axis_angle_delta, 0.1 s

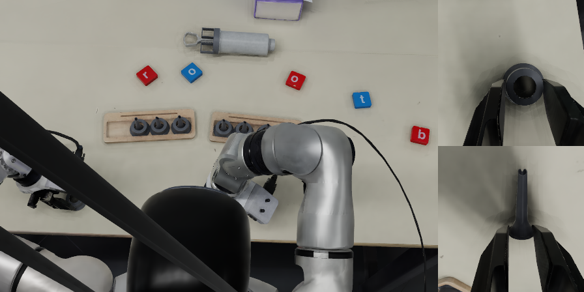R 231 -7 16, 6 13 -99, -92 38 -1, 20. L 217 254 15, -9 -45 -89, -99 16 2, 31. Camera -77 -31 955, 40 3 -91, 7 -100 0

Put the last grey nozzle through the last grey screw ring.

right position: -0.1 0.0 0.2; rotation: 0.13 0.74 -0.66 0.3; gripper: 1.0
left position: 0.0 0.0 0.0; rotation: -0.09 0.61 0.79 0.1; gripper: 2.0
